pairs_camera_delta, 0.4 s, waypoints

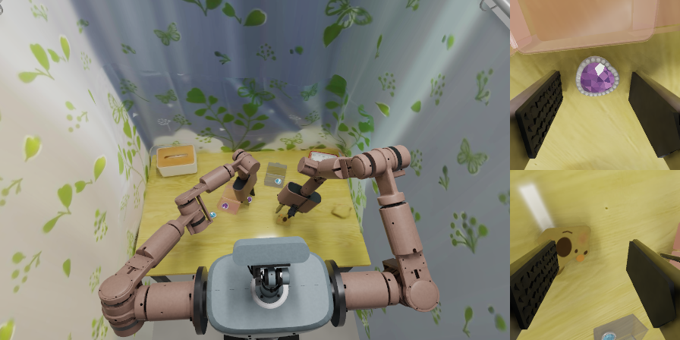R 127 186 1286, -37 54 75, -91 -39 -16, 52. L -27 137 1411, 11 59 80, 45 -74 49, 51. Camera 1278, 0 -55 -84

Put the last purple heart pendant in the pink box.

R: grip=+1 | L: position x=-1 y=+3 z=+8 rotation rx=+0.4 ry=-0.1 rz=+0.1 grip=-26
